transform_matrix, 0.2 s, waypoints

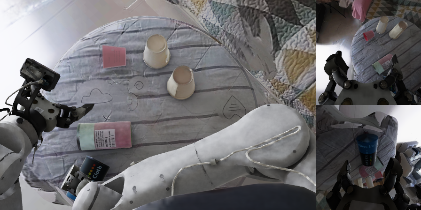R 242 185 87, 23 26 -94, 50 79 35, 106. L 448 202 195, 66 -46 -59, -57 -82 0, 121. Camera 192 28 1028, 24 -2 -97, -10 -99 0
right matrix: -0.833 0.502 0.231 0.242 0.550 0.792 0.263 0.185 -0.051 0.346 -0.937 0.087; gripper: 0.106
left matrix: 0.488 -0.565 0.665 0.448 -0.333 -0.825 -0.457 0.202 0.807 0.002 -0.591 0.195; gripper: 0.121

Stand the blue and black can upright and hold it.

right matrix: -0.834 0.500 0.232 0.244 0.549 0.796 0.256 0.188 -0.056 0.341 -0.938 0.068; gripper: 0.107
left matrix: 0.488 -0.565 0.665 0.448 -0.334 -0.825 -0.456 0.202 0.806 0.001 -0.592 0.195
